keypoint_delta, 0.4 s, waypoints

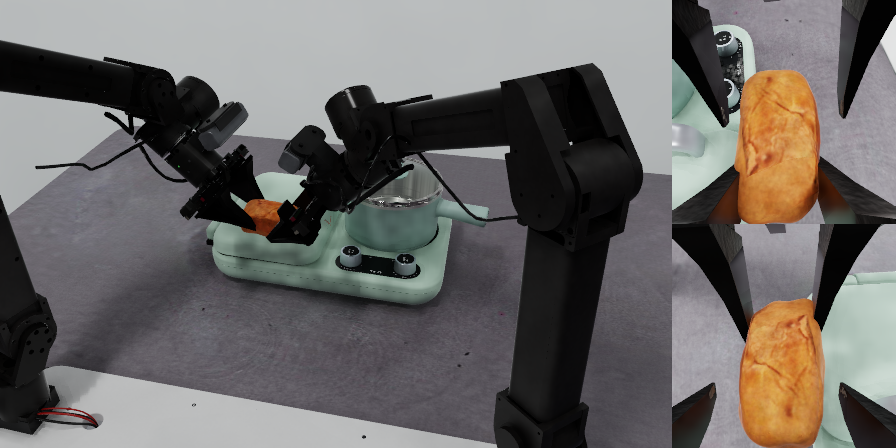R -70 452 714, -69 69 23, 32 0 95, 76. L -112 453 730, 72 67 -19, -33 9 -94, 38. Camera 615, 0 54 84, 100 0 0

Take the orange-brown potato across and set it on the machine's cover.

R497503500525500575479500435 L500500500512497535487504464
